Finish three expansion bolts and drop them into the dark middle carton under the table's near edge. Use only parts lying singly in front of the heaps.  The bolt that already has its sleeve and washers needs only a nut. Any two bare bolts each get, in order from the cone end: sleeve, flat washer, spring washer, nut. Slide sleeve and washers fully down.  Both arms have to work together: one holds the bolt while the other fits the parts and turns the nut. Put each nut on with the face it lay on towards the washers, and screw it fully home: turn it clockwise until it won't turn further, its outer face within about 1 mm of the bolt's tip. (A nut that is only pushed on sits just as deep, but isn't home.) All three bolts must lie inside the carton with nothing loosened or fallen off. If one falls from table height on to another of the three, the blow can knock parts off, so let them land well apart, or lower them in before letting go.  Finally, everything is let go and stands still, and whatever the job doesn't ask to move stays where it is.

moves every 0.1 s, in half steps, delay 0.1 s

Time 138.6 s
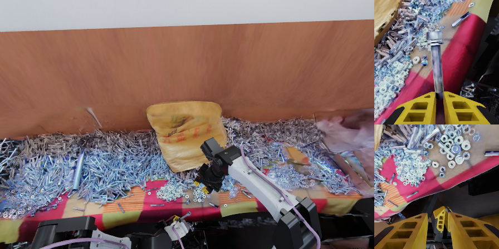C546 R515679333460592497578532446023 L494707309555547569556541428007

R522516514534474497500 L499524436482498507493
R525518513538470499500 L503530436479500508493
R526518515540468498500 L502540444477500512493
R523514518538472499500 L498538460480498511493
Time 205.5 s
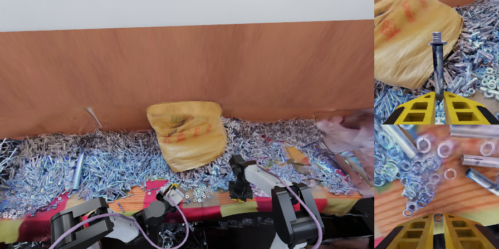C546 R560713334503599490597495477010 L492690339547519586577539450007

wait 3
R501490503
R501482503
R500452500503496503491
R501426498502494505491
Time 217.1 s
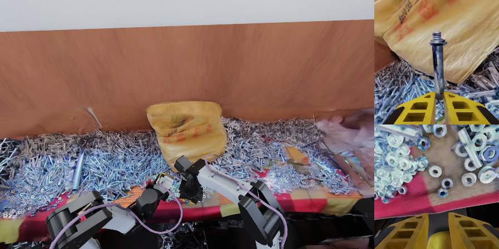C546 R501705329482598489595514472021 L476690352529519594585539466008

R508522501498516490500 L497500503499498502493
R506518502498514490500 L497500503
R506514502499514491500 L497502503
R506518502498514490500 L497500503
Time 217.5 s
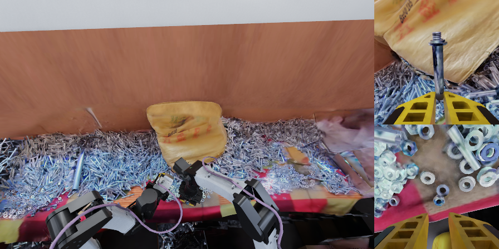C546 R502709329485598488593509464021 L476691353528519594585539466008

R503516503498514490500
R503510503499510493500
R502502505502506494500
R505496504 L499496502
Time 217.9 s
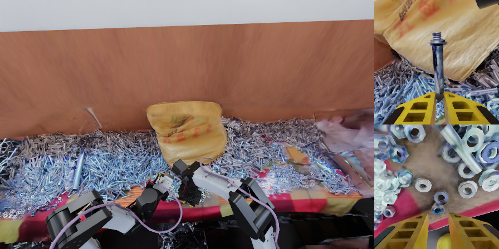C546 R502712329488598486591506459021 L476691353528520594585540466007

R505496504 L499494502
R503496503 L501494503
R503496503 L502494501
R503496503 L500496500
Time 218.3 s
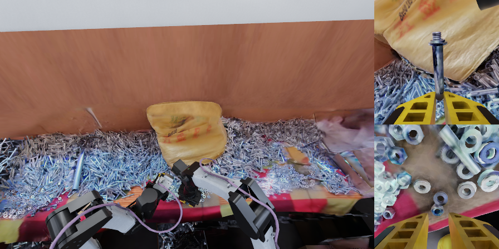C546 R502712330489598487591505458021 L476691353528520594585540466007

R501496503
R502496501
R502496501
R501496498
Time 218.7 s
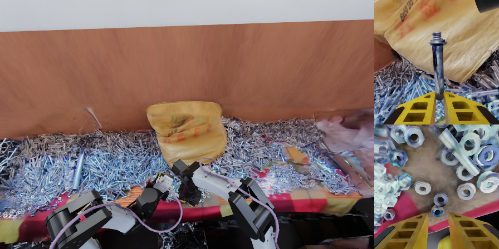C546 R502712330489599488591505458021 L476691353528520594585540467007

R501496498
hold
R501496498
R501496498
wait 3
R500498500503490499500 L489500506501496498493
R497500501503482499500 L479500513500492500493
R497500501503480499500 L477500514500492500493
R499502502505478498500 L474502515500492500493
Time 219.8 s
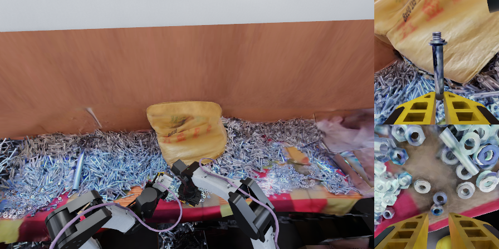C546 R502712330490599488592505461021 L474690354526519595586540468007

R503508499504478495500 L477502512500494500493
R504510500504478495500 L480504511500494500493
R504510500504478495500 L483504510500494500493
R504510502504474495500 L489504506
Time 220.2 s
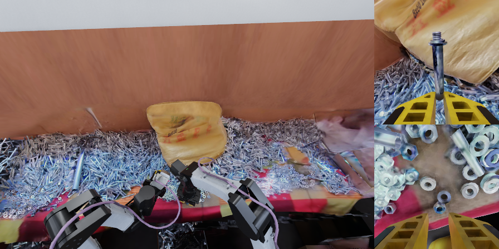C546 R501711330492599490595505469021 L471690356522518596588539472007

R502512501505468493500 L492506503
R502514501504472495500 L495508502
R503516499502480496500 L496508500
R504522500500488496500 L496508500
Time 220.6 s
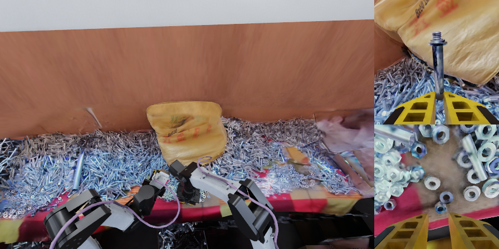C546 R501711330493599492598505479021 L470690357521518596588539473007

R503524497499492497500 L497508501
R503524497499494497500 L497508501
R503526497499494497500 L498508499
R503528497499494497500 L498508499
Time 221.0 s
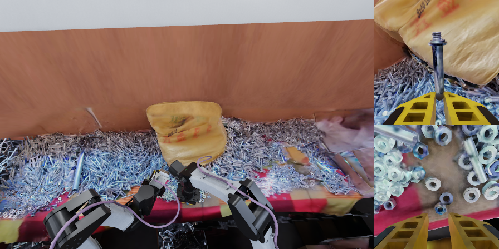C546 R501711330494599492598505481021 L470689357521518596588539474007

R503530497497494497500 L498508499
R504530495497496497500 L500506500
R506530496497496497500 L500504500
R504530495497496497500
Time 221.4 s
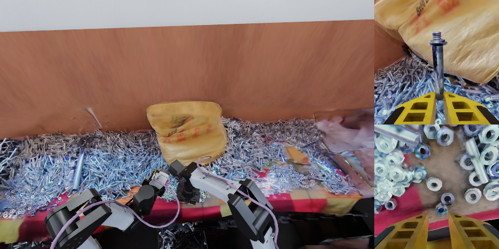C546 R501711330493600492598505482021 L470690357521518596588539474007

R506528496497496497500
R506528496497496497500
R506526496497496497500
R504518495
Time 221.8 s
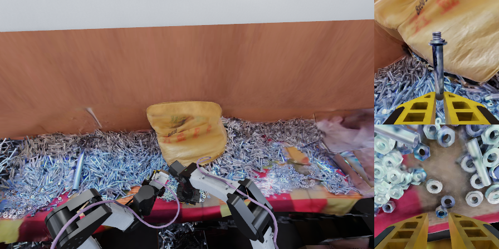C546 R501713330494600492598505482021 L470691357521519596588540473007

R504512495 L504496502
R503504497 L504494502
L504494502
L504494502
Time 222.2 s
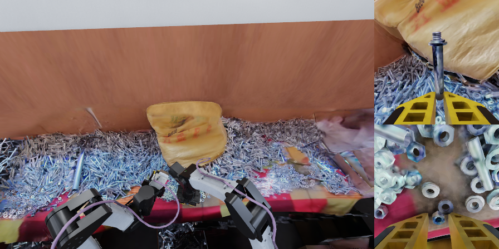C546 R501715330495599491599503484021 L469691357520519596588540473007

L504494502
L504494502
R501500498500500500478 L504494502
R500500500500500500478 L504494502
R501500498499500497488 L504496502
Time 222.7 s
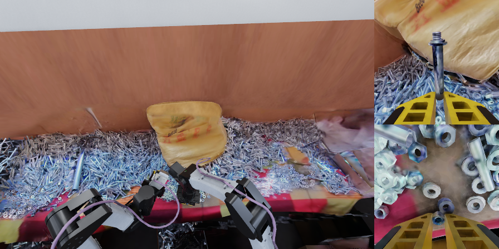C546 R501715330495599491599504484012 L469691357520519596588540473007

R501500498499500497488 L504496502
R501500498499500497488 L504496502
L504496502
L504496502
L504496502
L504496502
L502496501
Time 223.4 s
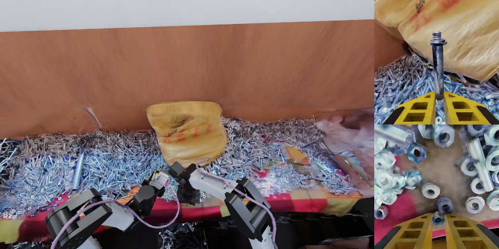C546 R501715330495600491599503484012 L469691357520519596588540474007

hold
hold
hold
hold
hold
hold
hold
R499500497
R499500497
R499500497
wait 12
L480498511500494500493
L459498524500488500493
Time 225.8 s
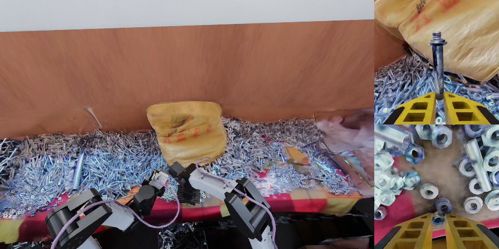C546 R502715330496600491599502484012 L469691357520519596588540474007

R500500496 L460498522500488500493
R500500496 L469506511499490502493
R503498497 L480516496496494505493
R506496496498504504490 L483520493495494507493
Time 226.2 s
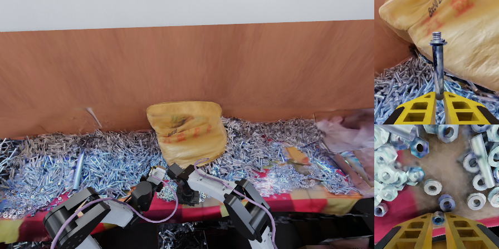C546 R501714329498600493599501486012 L466688361517516597590538477007

R504482495 L482520492495494507493
R504468495498500504490 L481520494495494507493
R504452500500488504490 L483520493493494506493
R507438505507476505490 L483520493493496506493
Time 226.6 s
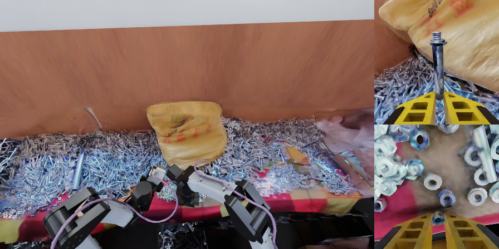C546 R501714328498600492599501487012 L466688361518516597590538477008

R505426513512464507490 L485518494493496506493
R501416522519454512490 L486514496496496505493
R497414527520450513490 L492508499
R498416530522446514490 L496504500
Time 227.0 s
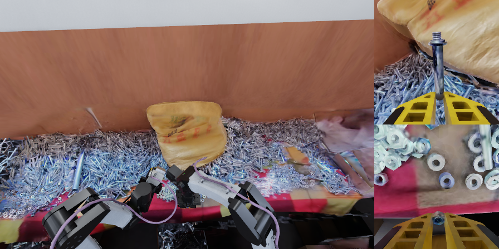C546 R501709325498600492600502504012 L465690360516519597589539478008

R500418530523446512490
R501418533525444513490
R501416533525444513490
R499416532527444514490
